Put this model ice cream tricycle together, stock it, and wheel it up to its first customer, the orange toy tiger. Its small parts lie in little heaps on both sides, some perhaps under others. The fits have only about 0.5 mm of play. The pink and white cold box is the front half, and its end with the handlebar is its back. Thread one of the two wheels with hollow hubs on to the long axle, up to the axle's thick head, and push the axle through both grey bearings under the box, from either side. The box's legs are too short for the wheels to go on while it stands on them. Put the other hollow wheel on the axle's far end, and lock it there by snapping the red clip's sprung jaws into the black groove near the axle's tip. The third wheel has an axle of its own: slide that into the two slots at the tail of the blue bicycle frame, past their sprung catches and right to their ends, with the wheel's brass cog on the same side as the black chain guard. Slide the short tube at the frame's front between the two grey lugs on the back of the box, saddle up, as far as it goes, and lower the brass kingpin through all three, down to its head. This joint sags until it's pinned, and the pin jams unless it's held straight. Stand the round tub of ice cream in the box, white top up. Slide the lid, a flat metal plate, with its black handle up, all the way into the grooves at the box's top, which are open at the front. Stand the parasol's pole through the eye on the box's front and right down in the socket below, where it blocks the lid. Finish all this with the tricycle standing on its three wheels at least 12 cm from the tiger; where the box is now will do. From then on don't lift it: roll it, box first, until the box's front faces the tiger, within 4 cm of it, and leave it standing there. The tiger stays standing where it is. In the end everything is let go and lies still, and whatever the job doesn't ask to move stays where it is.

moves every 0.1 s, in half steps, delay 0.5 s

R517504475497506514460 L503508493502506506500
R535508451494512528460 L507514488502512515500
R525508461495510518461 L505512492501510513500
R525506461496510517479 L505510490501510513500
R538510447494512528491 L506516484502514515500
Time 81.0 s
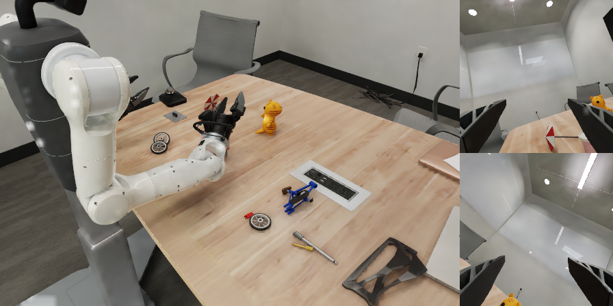C536 R504627509530453583562444445079e423644405 L418634551579465549559524423080e309603518

R526506459496510519500 L504512488502510511500
R524502459496510519500 L504514491501510513500
R535510447494512528500 L506518487502514518500
R525504461496510517500 L504512491503510512500
R525504461496510519500 L504512488501510513500
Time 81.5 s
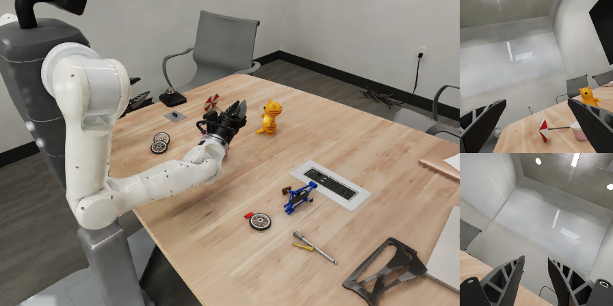C536 R511629499546464581567454442029e418643400 L419637549587473541549531419080e309598522

R535510447495512529500 L506518484502516518500
R526502459496510517500 L505510490502512511500
R525504461495510518500 L504512491502510511500
R535512447494514528500 L506516487502514518500
R526502459497510518500 L505510492503510512500
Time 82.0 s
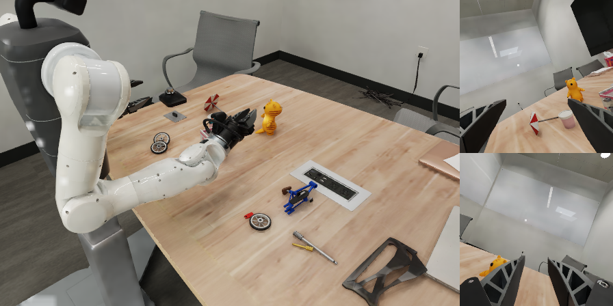C536 R519631488559478578569465437028e413641396 L421640546593483532537538415080e309592526

R526502462496508519500 L505510490502510511500
R533510448494512528500 L507516486504514517500
R526498459496510517500 L505510492503510512500
R527498461496510517500 L505508492502510511500
R537506450494512528500 L506514487501514516500
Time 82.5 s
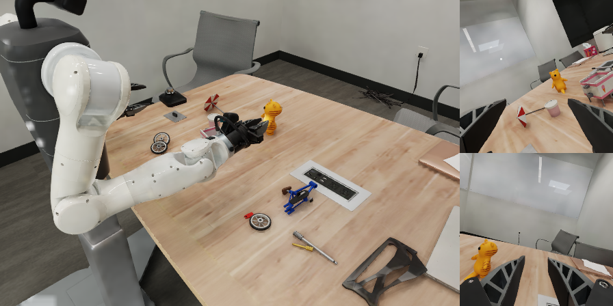C536 R527633476570495571569477431028e412641395 L422644543598495521521543412080e311585530

R528498463496510517500 L506508491503510512500
R527496461496510517500 L506508491503510512500
R535508447494514528500 L507514486502514515500
R529494460496510517500 L506506494504510510500
R528498463496508517500 L506508494502510511500
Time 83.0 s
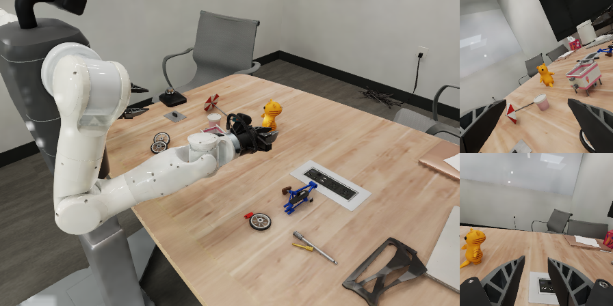C536 R534636465575515564566489426028e414641395 L423648540599507511507546412080e313580533

R534508450496512527500 L507516488504514517500
R530500462496510517500 L507506493505510511500
R528502463497512518500 L506506491503510512500
R533512448496516527500 L507516486502514518500
R535510444495520525500 L509514487504518517500
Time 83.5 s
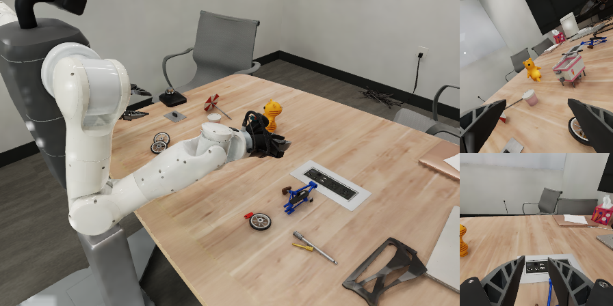C536 R541637456577530557560497420028e421643396 L424651538599517502494548413080e314576535

R526520448493524526500e587424328 L509514487504518517500
R513544449490530533500e569436370 L508516490505516518500
R507560444489538535500e553456423 L510514489505516518500
R499566446491544530500e525486479 L511514488503516519500
R491564453492546521500e502510522 L511512488505516518500
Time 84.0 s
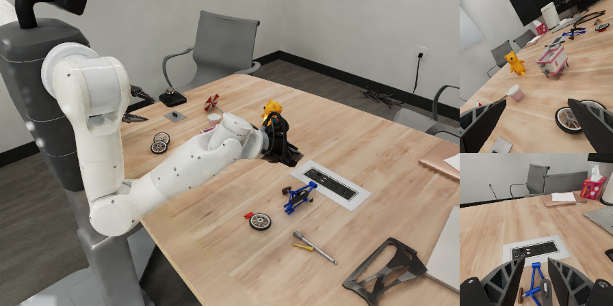C536 R548639444574547547551506414028e433644396 L425655534595531492477548415080e316572536

R489550471497540514500 L511510488504516517500
R489540483499536510500 L511512488504516517500
R492536484500536507500e498514534 L512512490504514517500
R492538484500536507500e507506519 L511514491504514517500
R492540479496534509500 L512514490504516517500
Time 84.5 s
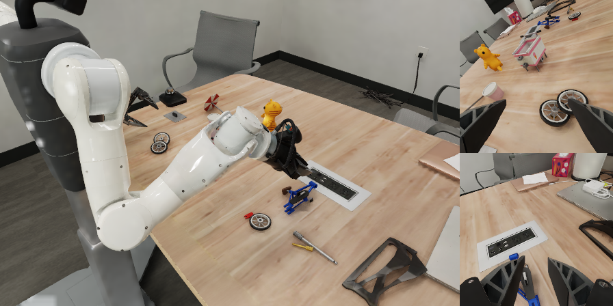C536 R552646432575562524523510403028e444637379 L427661530583550477453543423080e315576535

R491540482498536508500 L510514489505516518500
R493540481500536507500 L511514488504516517500
R491540482498536508500 L511516488502516518500
R490540478498536508500 L510518489503516519500
R491540482500536507500 L510516489505516518500
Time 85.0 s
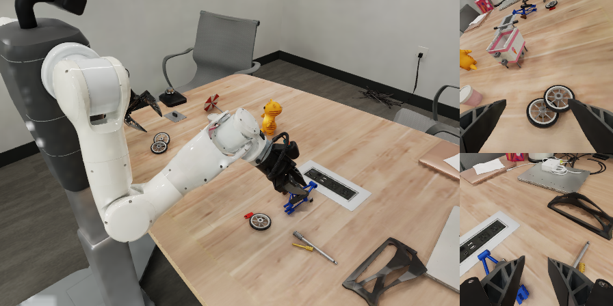C536 R550657425573568496487508401028e442641390 L428665526569564466435535433080e314590531

R493536481498534508500e500504571 L509514487504514517500
R494530487500528507500e498502575 L509512487501512513500
R495526489502522506500 L506510491500510512500
R496514490499512503500 L503506498502506506500
R497512492499510503500e494498542 L503506498500504504500
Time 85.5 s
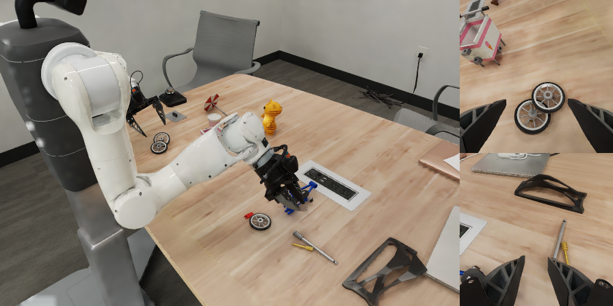C536 R548667419563573471454505411028e443644403 L430670522550577459420523445080e322604532

R496514490499514503500e492496555 L502508496502506506500
R495516496502512503500 L502506496502504506500
R498510494499510503500 L502504496502504506500
R498510494499510503500e499492539 L502506496502504506500
R497510495499510503500e495492548 L503506498500504504500
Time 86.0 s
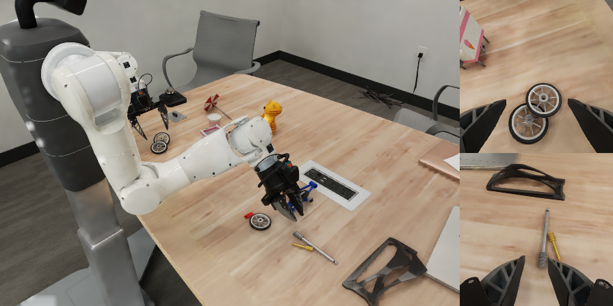C536 R546673415553575459437502422028e443644415 L431672520538582457413516453080e330610533

R496512498501510502500 L501506497500504504500
R498508497501506502500 L502504499e509492511
R499504498e497494521 Le504490510
Re496496519 L497502502
hold
